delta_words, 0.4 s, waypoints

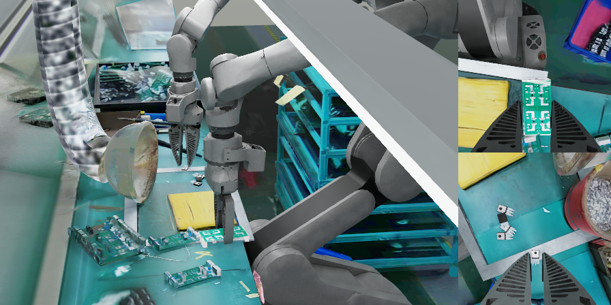R -126 787 1972, 0 100 0, -97 0 25, 22. L -12 793 1545, 0 100 0, 28 0 -96, 58. Camera 815, 0 36 93, 100 0 0

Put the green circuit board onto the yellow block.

R right 1 down 1 tipaway 0 close 1 L left 2 near 2 tipaway 0 close 8
